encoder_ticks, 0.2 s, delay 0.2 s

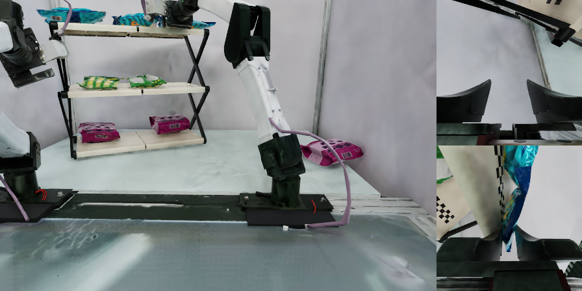R joints 37 119 142 -34 4 -89, 500 8 460, 83 54 -18, 15 9 98, 27. L joints 20 35 46 -28 -1 70, 231 433 305, 89 37 -27, -10 -41 -91, 84. Camera -605 -178 324, 96 4 -28, 4 -100 0
2465,3403,3666,1660,2092,1030,27,2275,2441,2573,1729,2032,2840,84

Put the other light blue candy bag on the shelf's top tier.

2482,3376,3609,1763,2083,1002,0,2275,2441,2573,1729,2032,2840,84
